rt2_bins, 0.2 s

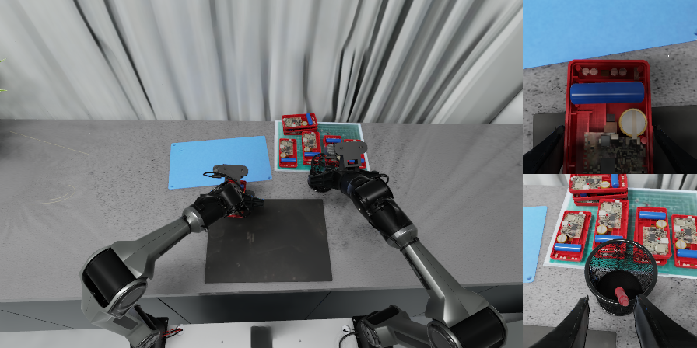R 354 -191 171, 76 8 -65, 10 -99 -1, 31. L 332 77 58, 55 -1 -84, -6 -100 -3, 60. Camera -95 18 821, 56 -2 -83, -1 -100 2

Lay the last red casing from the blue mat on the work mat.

0 128 128 128 128 128 128 178 110 113 125 131 127 131 133
